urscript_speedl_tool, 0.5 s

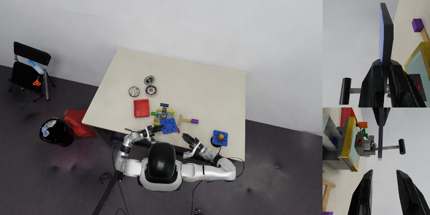R 156 1020 366, -76 1 65, 0 -100 1, 31. L 28 1024 421, 94 3 35, -3 100 0, 7. Camera 1193, 2 88 48, 100 -2 0

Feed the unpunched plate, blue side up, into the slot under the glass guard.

speedl(in_tool([0.001, 0.000, 0.000, 0.00, 0.00, 0.00]), a=5) # right
rq_move(158) # right
speedl(in_tool([0.000, 0.001, -0.001, 0.00, 0.00, 0.00]), a=5) # left
rq_move(255) # left
